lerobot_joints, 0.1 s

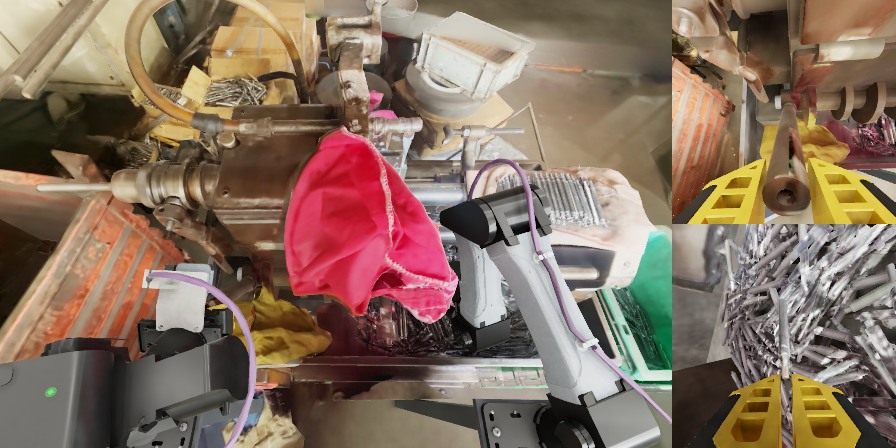R joints 18 168 35 87 6 74, 309 -224 -221, 69 12 -71, -59 -48 -65, 4. L joints -73 54 28 -51 -41 -66, 149 191 82, 67 3 -74, -2 -100 -6, 26. Camera 48 1 539, 48 1 -88, 1 -100 -1
{"right_j1.pos": 18.1, "right_j2.pos": 168.4, "right_j3.pos": 35.4, "right_j4.pos": 87.1, "right_j5.pos": 5.7, "right_j6.pos": 74.1, "right_grip.pos": 4, "left_j1.pos": -73.0, "left_j2.pos": 54.4, "left_j3.pos": 28.3, "left_j4.pos": -50.9, "left_j5.pos": -40.6, "left_j6.pos": -65.8, "left_grip.pos": 28}

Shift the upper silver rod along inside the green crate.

{"right_j1.pos": 18.5, "right_j2.pos": 168.5, "right_j3.pos": 35.6, "right_j4.pos": 86.9, "right_j5.pos": 0.5, "right_j6.pos": 83.1, "right_grip.pos": 0, "left_j1.pos": -73.0, "left_j2.pos": 54.4, "left_j3.pos": 28.3, "left_j4.pos": -50.9, "left_j5.pos": -40.6, "left_j6.pos": -65.8, "left_grip.pos": 0}
